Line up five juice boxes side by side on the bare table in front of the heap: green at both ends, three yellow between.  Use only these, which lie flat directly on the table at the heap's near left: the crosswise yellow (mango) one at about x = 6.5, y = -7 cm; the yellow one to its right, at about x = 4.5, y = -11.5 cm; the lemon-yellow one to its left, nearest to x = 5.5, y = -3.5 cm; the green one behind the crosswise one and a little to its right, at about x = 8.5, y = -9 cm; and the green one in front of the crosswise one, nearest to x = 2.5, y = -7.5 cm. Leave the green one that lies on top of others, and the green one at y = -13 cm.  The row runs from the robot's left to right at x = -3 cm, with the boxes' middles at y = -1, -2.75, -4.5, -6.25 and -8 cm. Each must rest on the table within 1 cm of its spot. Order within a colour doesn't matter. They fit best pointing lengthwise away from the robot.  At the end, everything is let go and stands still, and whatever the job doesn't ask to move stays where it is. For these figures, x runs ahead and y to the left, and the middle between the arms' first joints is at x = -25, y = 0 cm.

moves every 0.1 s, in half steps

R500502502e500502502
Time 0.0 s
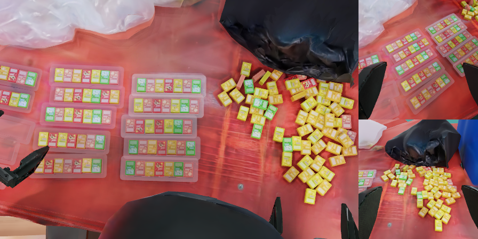C577 R549655253511530595599499488082e536623167 L449658278551559563580495440082e446641211

R504512507499504504500e506510507
R507526515498510511500e509522514
R511542520494514518500e515534521
R510556526491516523500e519542531
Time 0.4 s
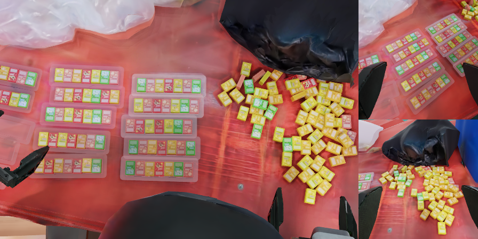C577 R551659256514531594599505484082e538627170 L449658278551559563580495440082e446641211

R506568534487516525500e523548540
R501580539481516527500e526552550
R491586543477514526500e528552559
R482590547471510525500e530550567
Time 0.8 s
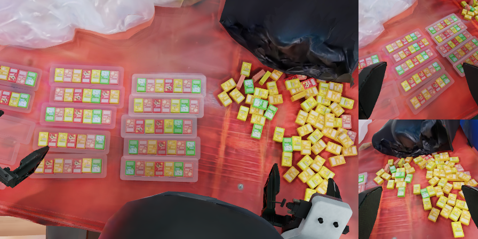C577 R551671265517541590595517474082e543636180 L449658278551559563580495440082e446641211

R472590547468506522500e529546575
R465586547463502519500e529540582
R463578545462498513500e526534586
R463568543461494507500e525526591
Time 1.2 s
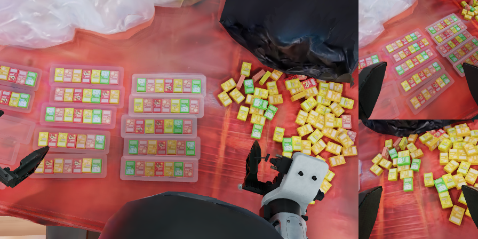C577 R545683275514558580593520470082e548644195 L449658278551559563580495440082e446641211

R465558537461492499500e522518589
R469546534464490494500e518510588
R476534528467490489500e515502583
R483524524471490488500e513496575
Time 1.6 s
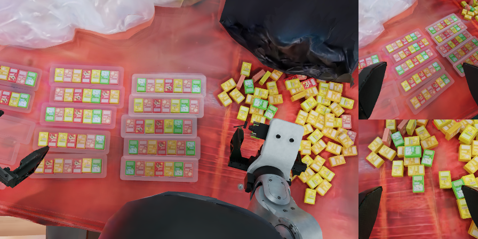C577 R541689281512571569595511472082e551645209 L449658278551559563580495440082e446641211

R488514521475490487500e509492566
R494508518478490486500e506492556
R499502515485492489500e503492542
R501500512492496492500e502494528
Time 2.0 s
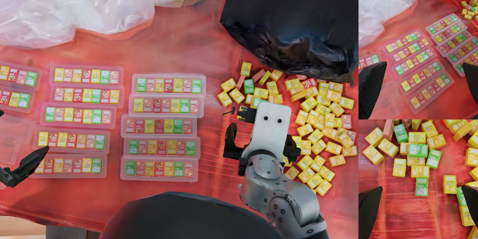C577 R540691284514579560597499477082e552644218 L449658278551559563580495440082e446641211

R502496510e502496516
R502494510
R500492510
R501492512
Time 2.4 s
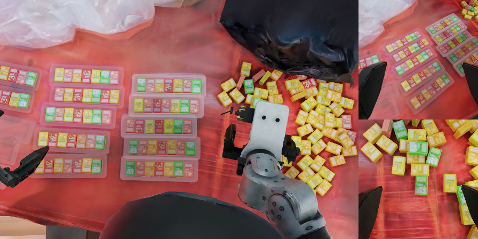C577 R540692284515580558597498477082e552644219 L449658278551559563580495440082e446641211

R503492512
R503490512
R503490512
R501490512
R501490512
R503490512
R503490512
R501490512
R501490512
R503490512
R501494514500500502460
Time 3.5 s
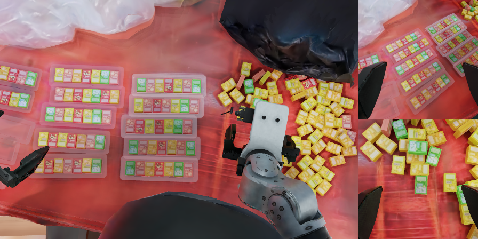C577 R540692284515580558597498477075e552644220 L449658278551559563580495440082e446641211

R501498514498500502460
R503504514496502501460
R503506514494504501477
R504510516494504501489
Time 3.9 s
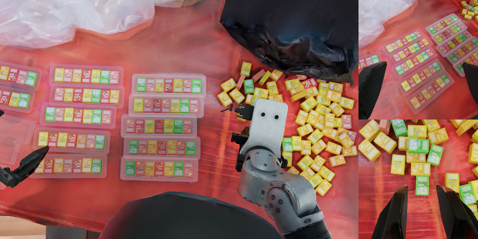C577 R539694285515582556597498477028e552644221 L449658278551559563580495440082e446641211

R505514515492504502500
R505514513492504502500
R505512511493504504500
R505508511495504503500
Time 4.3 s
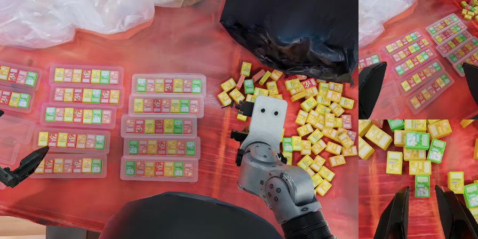C577 R540698285515585550597497475026e550643224 L449658278551559563580495440082e446641211

R503506512495502503500
R503506512494502501500
R503502512
R503502512
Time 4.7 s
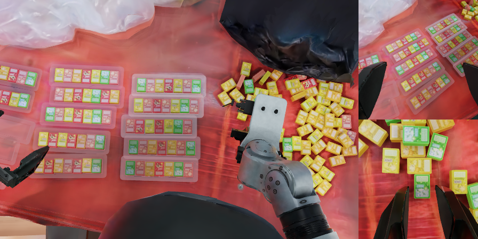C577 R540700285515588546596497474026e550643226 L449658278551559563580495440082e446641211

R501500512498502502500
R501496514
R503494514
R503494512
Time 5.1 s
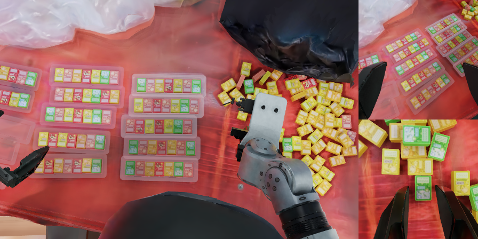C577 R540700285515588545596498473026e549643227 L449658278551559563580495440082e446641211

R502494510
R502494510
R502492510
R502494508
R502494508
R502492510
R502494510
R502494508
R502494508
R502492510
R500492510502500500483
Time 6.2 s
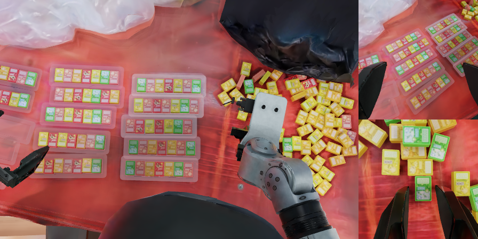C577 R540700285514588545596498473022e549643227 L449658278551559563580495440082e446641211

R500494508502500500483
R502494510502500500491
R502492510502500500494
R502494510502500500494
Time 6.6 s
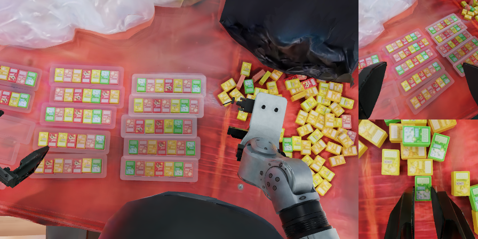C577 R540700285515588545596498473015e549643227 L449658278551559563580495440082e446641211

R502494510502500500494
R501482506
R501470504
R478462493
R462460484
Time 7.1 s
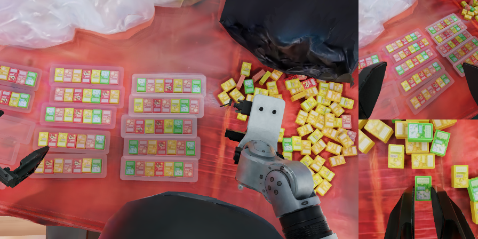C577 R538698283515588544596498473015e549644225 L449658278551559563580495440082e446641211

R447470473504498499490
R439478475
R446486477
R456490485
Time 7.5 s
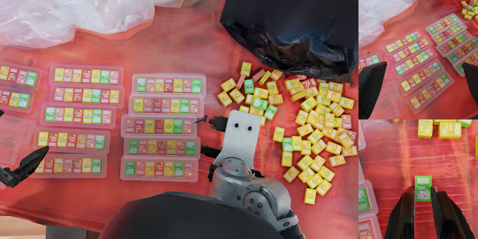C577 R527696276513589544597499474014e544646220 L449658278551559563580495440082e446641211

R465494489
R470496493504496499490
R476496495
R481496496
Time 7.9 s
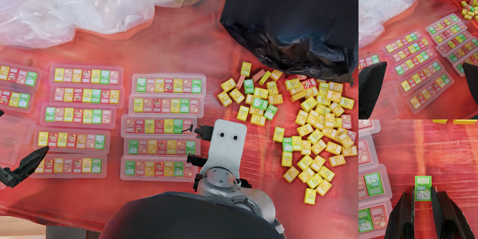C577 R523696273513589545597499475014e542647218 L449658278551559563580495440082e446641211

R484496500
R486498501
R488502503
R488504501
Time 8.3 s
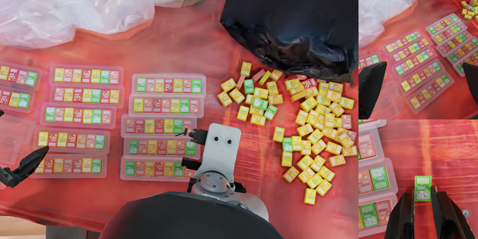C577 R521697272513588545597499475014e541647217 L449658278551559563580495440082e446641211

R487506499
R488502501
R493500504
R495498505
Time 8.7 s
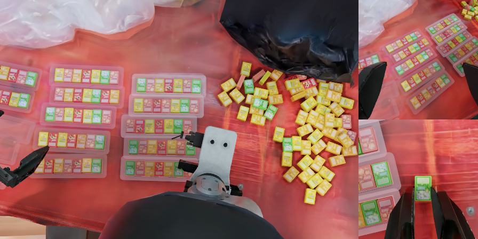C577 R520698271513588545597498475014e540647216 L449658278551559563580495440082e446641211

R497496507
R497496507
R497496507
R497496507
R497496507
R497496505
R497496505
R497496505
R499496504
R499496504
R499498504
R499496504
R501502506
R502506508502498500490
R502510508
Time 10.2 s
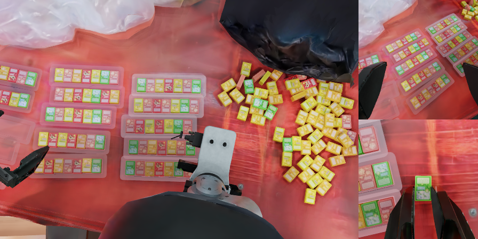C577 R519699272512588546597499475014e540647216 L449658278551559563580495440082e446641211

R501510506502496498490
R503508505
R501506506
R503504505
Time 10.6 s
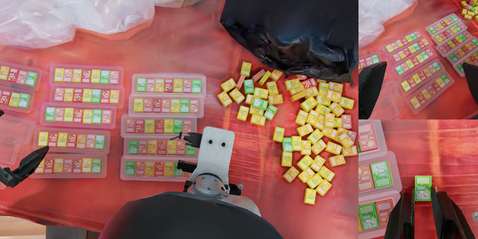C577 R519700272512588546597499477015e540647217 L449658278551559563580495440082e446641211

R503502503
hold
hold
hold
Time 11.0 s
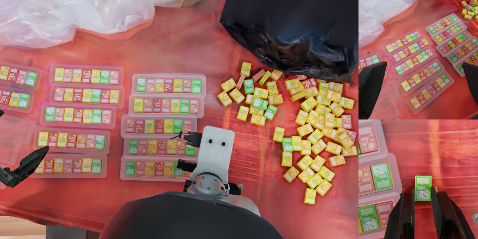C577 R519700272512588546597499477015e540647217 L449658278551559563580495440082e446641211

R502500502500500500514
R502500502500500500508
hold
hold
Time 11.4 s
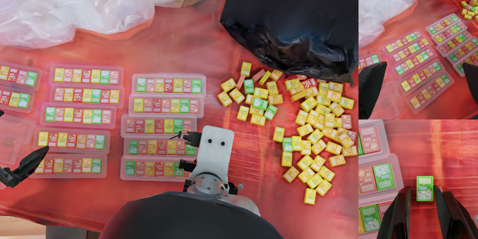C577 R519700272511588547597500477023e540647217 L449658278551559563580495440082e446641211

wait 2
R504488499
R504476499
R511462520500502502500
R519456539499506504500
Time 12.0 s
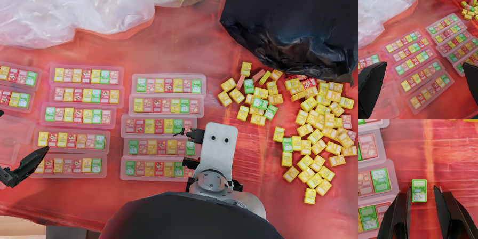C577 R521696274514588546597497477022e541646219 L449658278551559563580495440082e446641211

R533466556498508502500
R538478559497508503500
R537490553495508503500
R532500544495508505500
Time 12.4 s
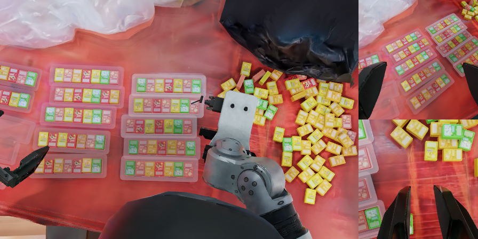C577 R528692284516588544596496473022e543644227 L449658278551559563580495440082e446641211

R524504535497508505500
R521504530499506504500
R516502527
R512500524
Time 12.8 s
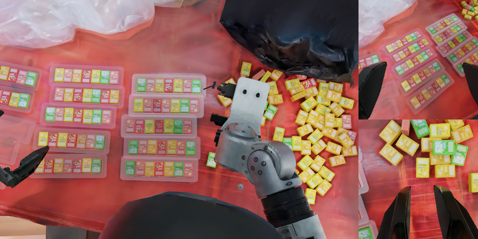C577 R532693289516589542595497470022e544642232 L449658278551559563580495440082e446641211

R509498521500504502500
R508500519
R508502519
R504504518
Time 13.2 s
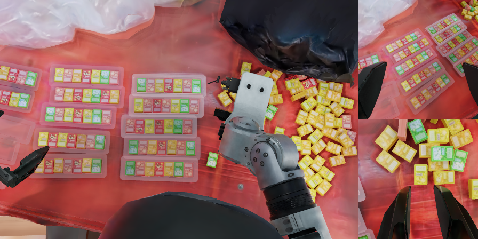C577 R533695291515590541595498469022e544641234 L449658278551559563580495440082e446641211

R506504519502504502500
R505500515
R501496512
R498494511
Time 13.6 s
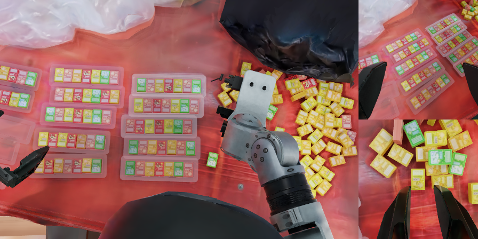C577 R534696291516590540595498468022e544640235 L449658278551559563580495440082e446641211

R498492511
R496492511
R496492511
R496492511
R496490511
R496490511
R496490511
R496490511
R496490511
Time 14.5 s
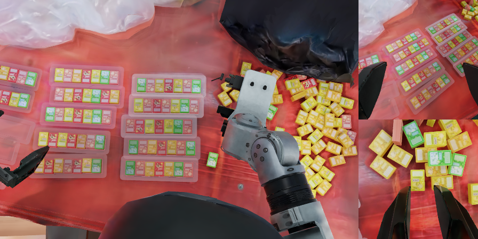C577 R534696292516590540594498467022e544640236 L449658278551559563580495440082e446641211

R496492509
R497496507
R497498503
hold
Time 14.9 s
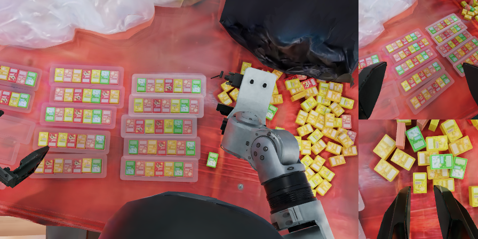C577 R534695293516590541595499468022e544640236 L449658278551559563580495440082e446641211

hold
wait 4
R500508500
R500516498
R500518498
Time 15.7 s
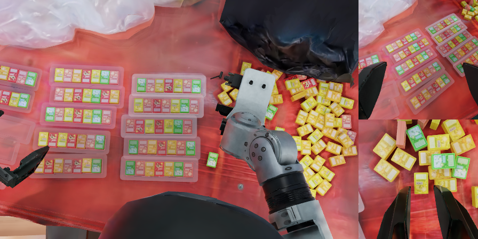C577 R534696293515590542594499467022e544640236 L449658278551559563580495440082e446641211

R500516498
R500516498
R500516500500498498500
R500516500
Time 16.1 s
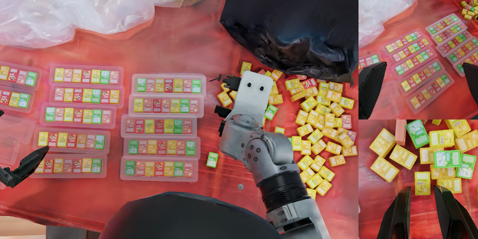C577 R533699293515590542595499467022e543639236 L449658278551559563580495440082e446641211

R502514500
R502510498
R502504500
R500502500
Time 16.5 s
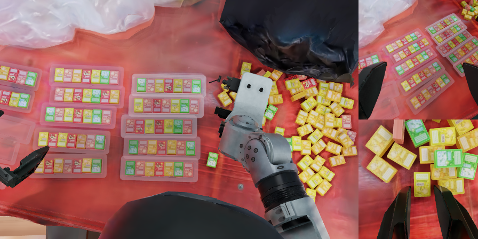C577 R534700293516590542595499467022e542639237 L449658278551559563580495440082e446641211

hold
R500502500500498500486
R500500500500498500486
R500500500500498498493
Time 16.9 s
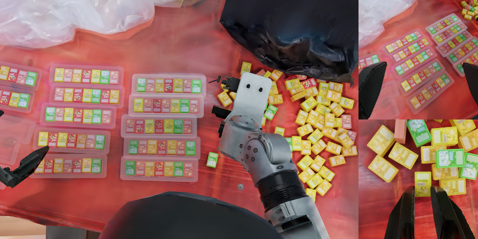C577 R533700293515590542595499468014e542639237 L449658278551559563580495440082e446641211

R502500498500500498494
R502500500500500498494
R500500500500500500495
R501492496
R500480492
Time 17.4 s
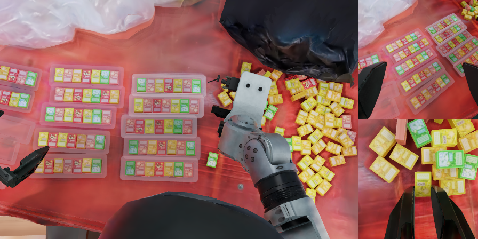C577 R533699293515589542595499468014e543640236 L449658278551559563580495440082e446641211

R491470471500496500490
R489470451
R483476434500492502504
R481482435502492502500
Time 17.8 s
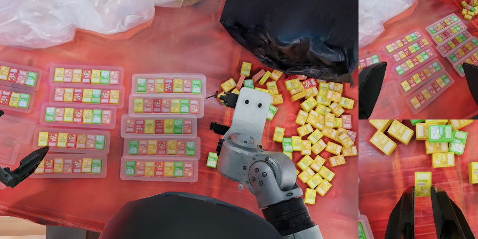C577 R532696283515589542595498470014e544644227 L449658278551559563580495440082e446641211

R479488443502490502490
R484494455502492500490
R485500460500494500504
R487504462
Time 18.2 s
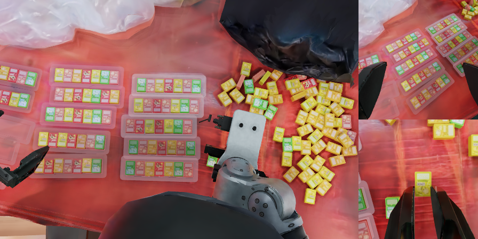C577 R529695276513589543596499473014e545646219 L449658278551559563580495440082e446641211

R491504467498496500490
R494504473
R496504480500496500504
R496508480
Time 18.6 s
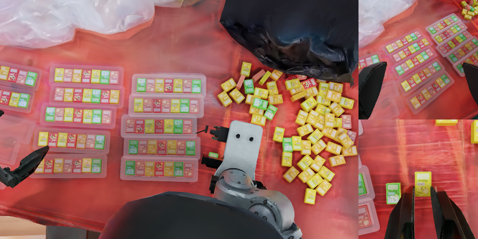C577 R528695272512589544597499475014e545646216 L449658278551559563580495440082e446641211

R496512480498498498490
R495514479
R497514478498498500504
R496512482
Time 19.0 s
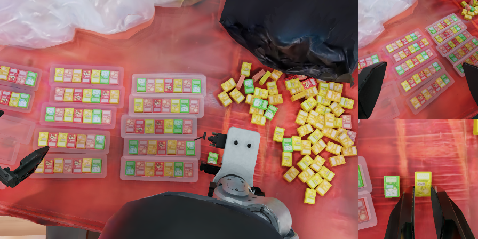C577 R528696270512589544597499475014e545647214 L449658278551559563580495440082e446641211

R498506490498498500490
R496504493
R498504492498500500504
R498504492
